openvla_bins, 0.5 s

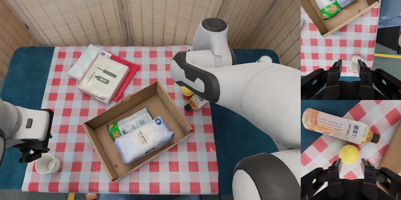R 178 -78 848, 1 40 92, -63 71 -31, 40. L -313 126 590, 1 40 91, 2 91 -40, 32. Camera 869, -1 -40 -92

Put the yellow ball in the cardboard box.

128 129 128 128 128 128 121 128 128 128 128 128 128 95
